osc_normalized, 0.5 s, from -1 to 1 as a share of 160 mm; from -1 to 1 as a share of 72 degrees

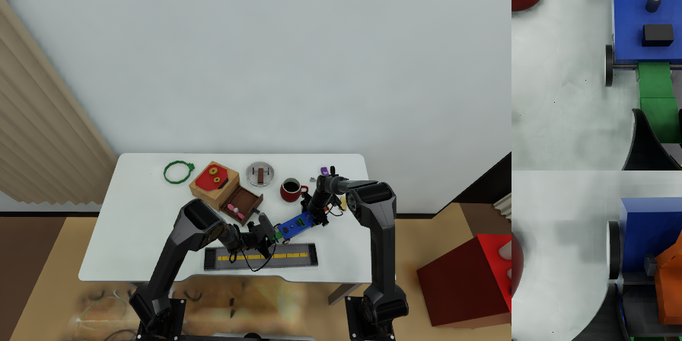R 349 -183 65, -8 15 -99, -88 -47 0, 60. L 267 -26 63, 33 -59 -74, -88 -47 -1, 25. Camera -110 18 1065, 57 1 -82, 0 -100 -1

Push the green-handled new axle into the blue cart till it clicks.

[-0.020, 0.015, 0.001, 0.001, 0.005, 0.004, 0.62, 0.053, -0.094, 0.024, -0.008, -0.005, 0.000, 1.00]
